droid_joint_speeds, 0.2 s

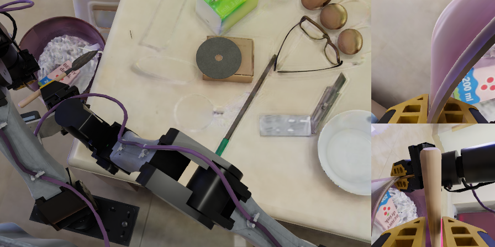R joints 72 147 90 40 9 -70, 225 385 484, 44 86 -27, 38 10 92, 11. L joints 43 130 73 -31 -3 -2, 270 498 369, -1 6 -100, 72 -70 -5, 3. Camera 1 5 1311, 27 8 -96, 25 -97 -1

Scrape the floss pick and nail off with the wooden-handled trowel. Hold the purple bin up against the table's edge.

[0.01, 0.02, 0.45, -0.48, -0.01, 0.00, 1.00, 0.00, 0.00, 0.00, 0.00, 0.00, 0.00, 1.00]
